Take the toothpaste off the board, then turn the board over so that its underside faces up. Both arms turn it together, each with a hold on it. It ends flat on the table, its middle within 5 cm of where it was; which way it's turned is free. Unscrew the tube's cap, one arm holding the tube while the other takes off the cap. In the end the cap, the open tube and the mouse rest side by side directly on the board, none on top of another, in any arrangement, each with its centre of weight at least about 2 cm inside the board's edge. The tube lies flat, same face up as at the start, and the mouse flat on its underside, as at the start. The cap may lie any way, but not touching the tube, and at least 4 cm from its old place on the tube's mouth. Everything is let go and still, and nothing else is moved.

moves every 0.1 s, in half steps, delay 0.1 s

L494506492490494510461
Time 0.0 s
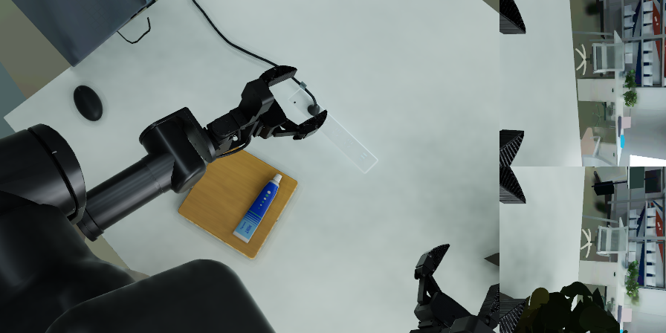C575 R605689256564527572575498434105e505649151 L535688345582524551552502415105e415650263

L489510481479488519461
L481508459476486522465e480492499
L474516442476486522478e475490503
L486512456488496514494
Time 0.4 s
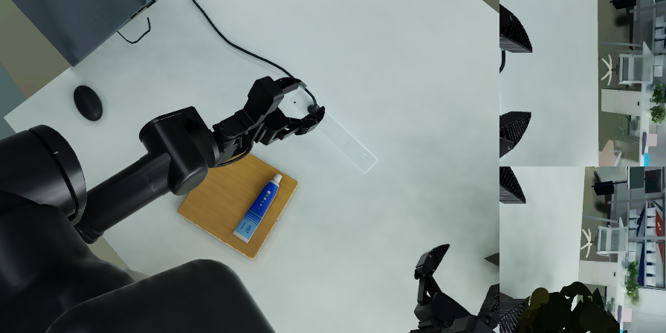C575 R605689256564527572575498434105e505649151 L530692338571546553561498421066e413649262

L486512456490498510500
L472524449484492516500e483492497
L473526436481492515500e483492497
L475522439486494515500
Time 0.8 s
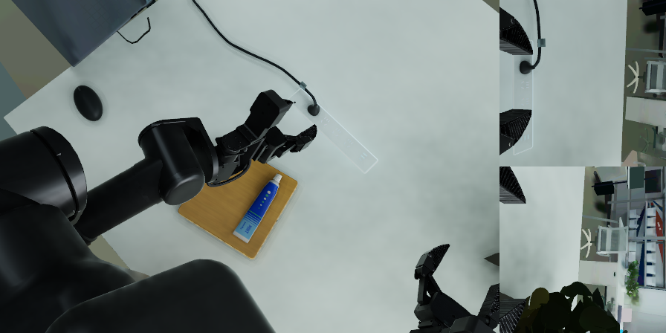C575 R605689256564527572575498434105e505649151 L526696329563557552565496424066e411648260

L473526436486492515500
L473528433485492513500e490494485
L482518457489496508500e484494511
L480518460490498510500
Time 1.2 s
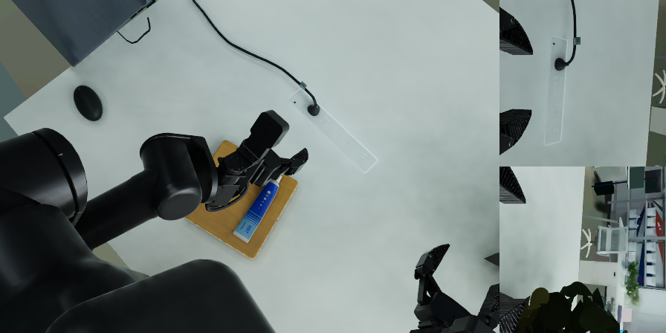C575 R605689256564527572575498434105e505649151 L520701318555568549570495428066e410647256

L473524448488494514500
L471530435485492513500
L485518457490496507500e487496509
L483518458489496508500e489498520
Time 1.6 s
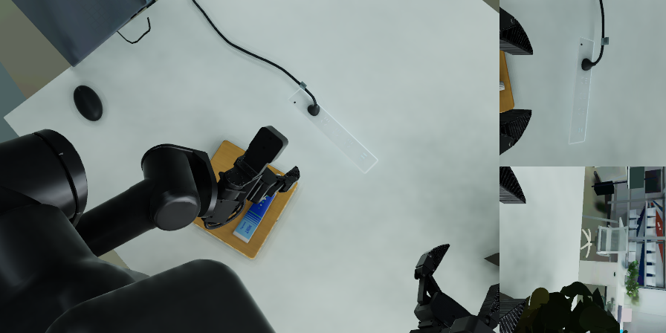C575 R605689256564527572575498434105e505649151 L515706307546576545574495433066e410647253

L472526453486494515500
L473530441484492516500
L485518464491494508500e500500503
L488518469489496508500e498502518
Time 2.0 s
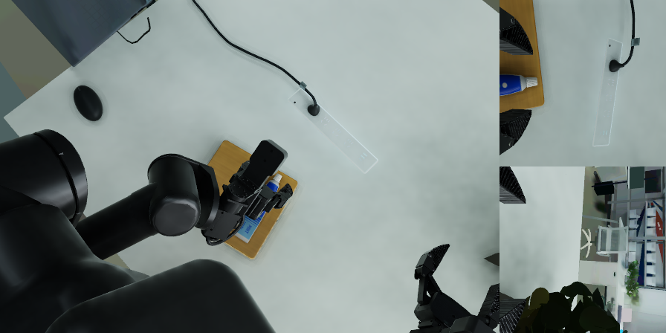C575 R605689256564527572575498434105e505649151 L511710299538583541577496437066e410647252

L485520471489496512500
L488518472488494511500
L491516477490494507500e505504511
L491512487495496506500e497504527
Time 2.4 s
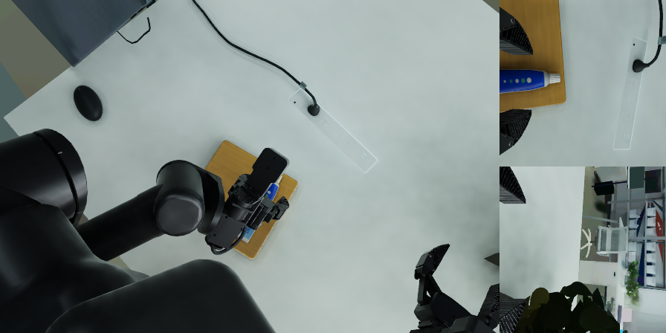C575 R605689256564527572575498434105e505649151 L508714294530589535580497440066e412648252

L492512489494498509500
L498510490491496508500
L499510491491494508500e516510523
L497512495491494508500e510508535
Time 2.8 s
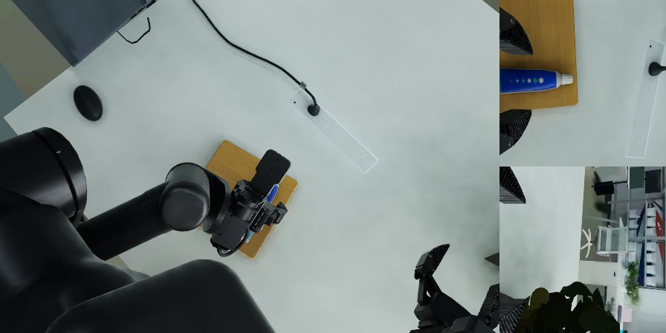C575 R605689256564527572575498434105e505649151 L506716291523592531582499443066e414649255

L497512495491496508500
L499508496495496506500
Le501502516
Le497500519
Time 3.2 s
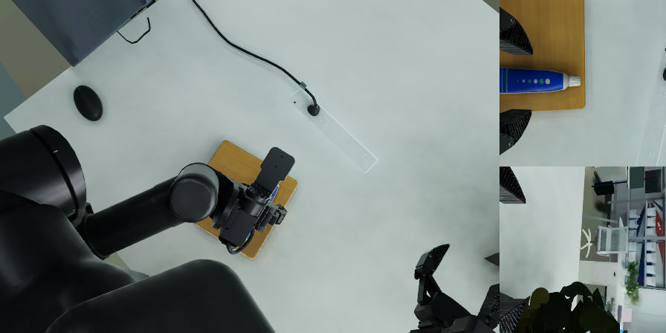C575 R605689256564527572575498434105e505649151 L506718290518595527584500445066e416650258

hold
hold
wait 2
L504528512
L509554523
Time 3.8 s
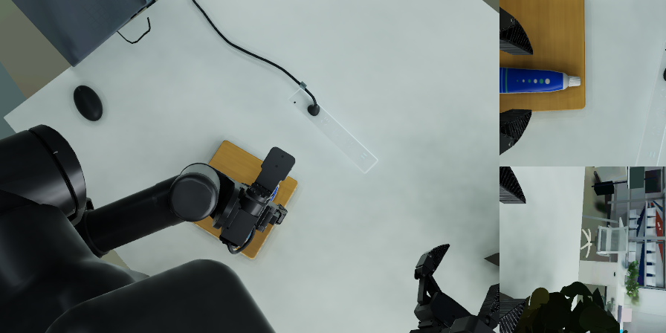C575 R605689256564527572575498434105e505649151 L506721291518594527583500445066e416650261

L504542519
L504534512e500502539
L508540511e502500545
L504528509500500500460
